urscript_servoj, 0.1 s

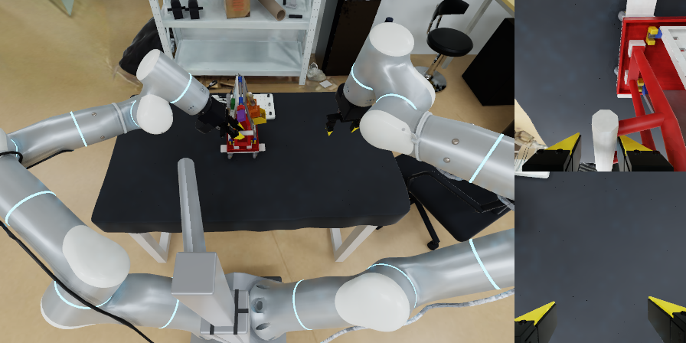R joints 27 -5 1 125 -45 20 35, 519 -330 252, 17 3 -99, 20 -98 1, 76. L joints 30 -43 -44 109 48 42 -135, 543 9 204, 2 -64 -77, 100 5 -1, 29. Camera -115 -42 965, 55 -1 -84, 1 -100 2
servoj([0.4639, -0.0874, 0.0133, 2.1750, -0.7895, 0.3476, 0.6181]) # right
rq_move(29) # right
servoj([0.5156, -0.7464, -0.7735, 1.8947, 0.8455, 0.7351, -2.3633]) # left
rq_move(167) # left

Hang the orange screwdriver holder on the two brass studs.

rq_move(30) # right
servoj([0.5567, -0.6497, -0.8358, 1.9212, 0.7690, 0.6944, -2.3243]) # left
